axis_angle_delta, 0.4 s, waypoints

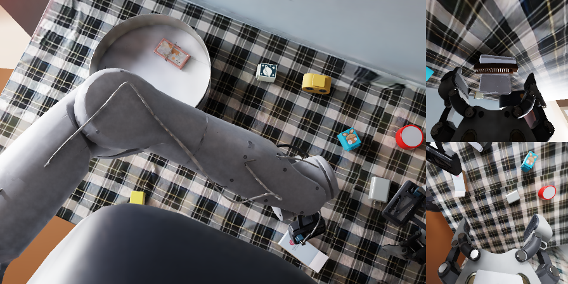R 351 -309 152, 11 41 -90, 97 -26 0, 121. L 331 -70 36, 10 11 -99, -74 67 0, 119. Camera 193 -1 999, 17 8 -98, 42 -91 0

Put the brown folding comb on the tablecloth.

right position: 0.0 0.0 0.0; rotation: -0.70 0.41 0.58 0.1
left position: 0.2 -0.1 -2.8; rotation: -0.30 0.52 -0.80 0.6; gripper: 11.4
